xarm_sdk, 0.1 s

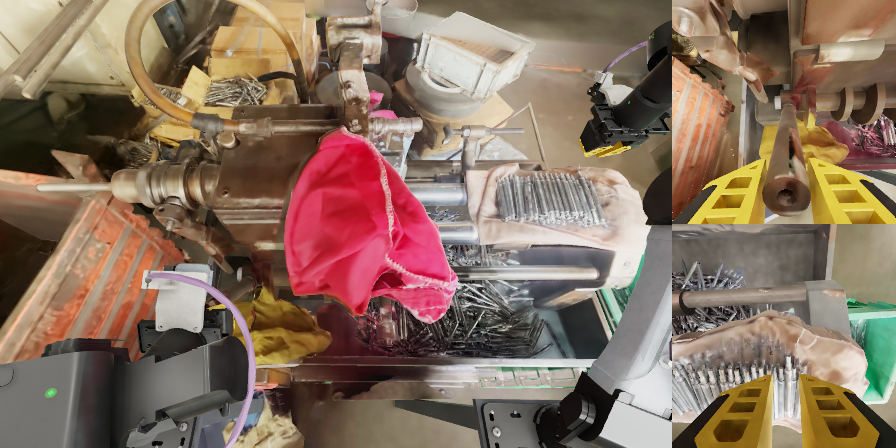R 467 -494 73, 5 -3 -100, -2 -100 3, 15. L 149 191 82, 67 3 -74, -1 -100 -5, 26. Camera 48 1 539, 48 1 -88, 1 -100 -1
right.set_servo_cartesian([466.9, -494.5, 73.4, 178.4, -2.6, -0.9])
right.set_gripper_position(139)
left.set_servo_cartesian([148.9, 190.6, 82.1, -176.2, -42.3, -3.3])
left.set_gripper_position(235)

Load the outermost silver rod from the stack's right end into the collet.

right.set_servo_cartesian([458.9, -500.3, 58.4, 177.3, 0.7, -1.4])
right.set_gripper_position(129)
left.set_gripper_position(0)
